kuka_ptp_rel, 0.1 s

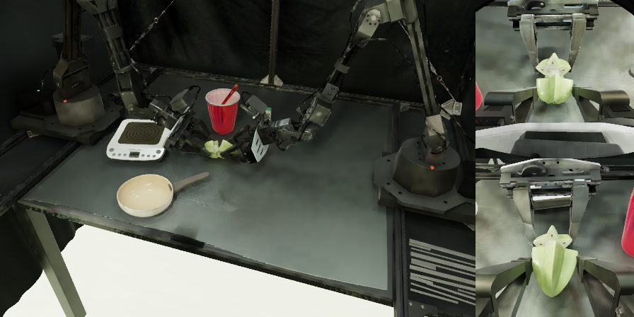R joints 1 26 46 -3 -49 1, -17 8 34, -4 92 -39, 100 4 0, 45. L joints -10 20 58 -14 -51 4, -22 55 28, 5 -90 -43, -100 -5 -1, 44. Camera -789 -276 617, 76 25 -60, 31 -95 0

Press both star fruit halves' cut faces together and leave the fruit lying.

R: PTP_REL {A1 0.01, A2 0.02, A3 0.08, A4 0.01, A5 -0.09, A6 -0.01}
R: GRIP(37.3)
L: PTP_REL {A1 -0.01, A2 -0.01, A3 0.05, A4 -0.02, A5 -0.05, A6 -0.01}
L: GRIP(36.3)
